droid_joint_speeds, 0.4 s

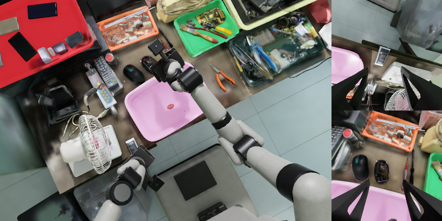R joints -15 -7 -10 -92 -3 70 -5, 613 -63 102, 60 16 -79, 27 -96 0, 71. L joints -43 76 -67 -132 -53 -14 -62, 328 177 101, 16 4 -99, -33 94 -2, 69. Camera 320 58 1102, 12 -6 -99, -46 -89 0

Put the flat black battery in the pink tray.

[0.01, 0.46, -0.03, -0.41, 0.16, 0.21, -0.29, 0.18, 0.09, -0.14, 0.01, 0.18, -0.56, -0.33, 0.28, 0.33]
